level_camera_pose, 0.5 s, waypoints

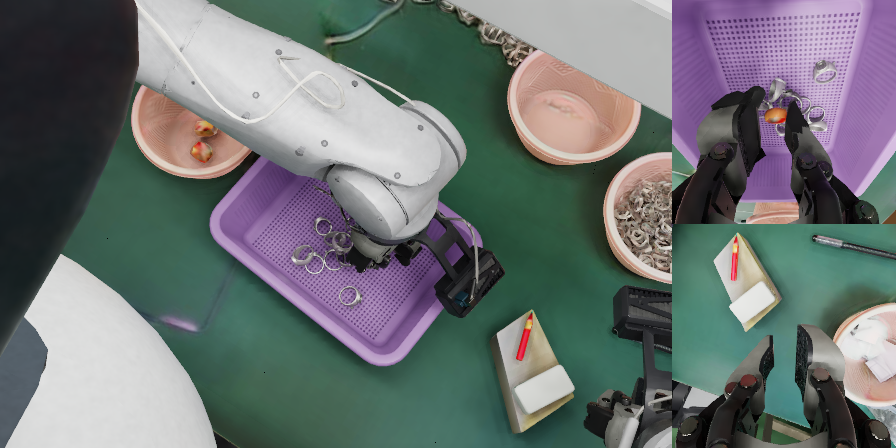R 265 770 85, 7 91 41, 99 0 -15, 17. L 50 875 262, 0 100 0, -68 0 -73, 14. Camera 949, 0 95 32, 100 0 0
R566693271507591541599500485017 L512719315500600500432500427014

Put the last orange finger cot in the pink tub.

R566692271507591541599500485018 L502707323501600499436500423000
